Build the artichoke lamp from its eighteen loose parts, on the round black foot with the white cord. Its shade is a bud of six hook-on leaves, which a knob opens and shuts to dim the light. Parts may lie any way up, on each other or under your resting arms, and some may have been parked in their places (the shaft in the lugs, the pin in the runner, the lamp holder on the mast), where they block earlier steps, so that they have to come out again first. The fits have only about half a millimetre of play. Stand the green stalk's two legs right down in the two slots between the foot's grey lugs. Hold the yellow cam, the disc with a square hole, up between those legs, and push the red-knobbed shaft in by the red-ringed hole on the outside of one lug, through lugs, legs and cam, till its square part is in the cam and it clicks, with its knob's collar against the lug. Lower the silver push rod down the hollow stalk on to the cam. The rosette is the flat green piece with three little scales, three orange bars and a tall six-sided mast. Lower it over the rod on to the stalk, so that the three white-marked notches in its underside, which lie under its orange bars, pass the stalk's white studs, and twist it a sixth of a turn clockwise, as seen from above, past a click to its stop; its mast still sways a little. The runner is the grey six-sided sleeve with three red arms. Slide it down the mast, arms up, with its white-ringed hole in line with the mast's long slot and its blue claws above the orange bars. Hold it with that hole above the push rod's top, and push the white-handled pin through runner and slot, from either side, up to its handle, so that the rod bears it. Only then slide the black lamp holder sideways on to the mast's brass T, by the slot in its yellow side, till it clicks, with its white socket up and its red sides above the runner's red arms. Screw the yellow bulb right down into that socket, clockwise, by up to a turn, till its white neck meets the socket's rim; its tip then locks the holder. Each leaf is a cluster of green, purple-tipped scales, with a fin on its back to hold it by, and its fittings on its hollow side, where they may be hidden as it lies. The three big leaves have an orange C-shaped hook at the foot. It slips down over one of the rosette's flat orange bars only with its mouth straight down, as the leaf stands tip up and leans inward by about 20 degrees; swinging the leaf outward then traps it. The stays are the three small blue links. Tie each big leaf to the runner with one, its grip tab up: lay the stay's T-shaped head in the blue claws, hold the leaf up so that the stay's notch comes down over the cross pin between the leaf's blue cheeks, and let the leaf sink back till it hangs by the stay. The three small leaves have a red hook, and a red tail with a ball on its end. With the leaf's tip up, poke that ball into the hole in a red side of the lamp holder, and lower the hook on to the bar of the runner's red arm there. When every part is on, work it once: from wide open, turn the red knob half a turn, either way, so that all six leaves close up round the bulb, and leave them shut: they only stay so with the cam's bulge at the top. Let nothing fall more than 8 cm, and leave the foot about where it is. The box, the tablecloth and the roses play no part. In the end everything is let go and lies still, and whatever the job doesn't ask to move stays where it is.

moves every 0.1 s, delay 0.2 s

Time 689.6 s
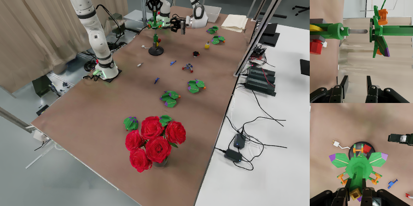C553 R502632579498600499599502489023e410549505 L528661599404514524486401501036e553578662

R504515502
R504516502
R504517502
R504515502
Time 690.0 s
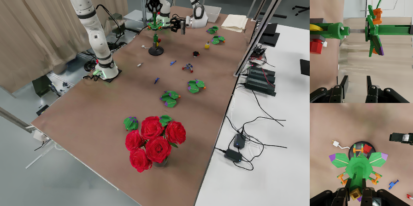C553 R502635579498600499599502489023e410549505 L528661599404514524486401501036e553578662

R504512502
R504509502
R505507503
R505507503
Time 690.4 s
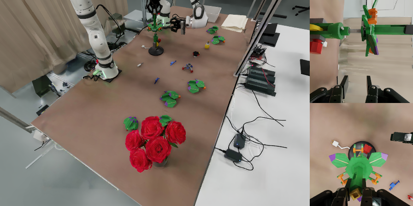C553 R502636579498600499599502489023e410549505 L528661599404514524486401501036e553578662

R504507502
R503506501
R503505501
R503505501
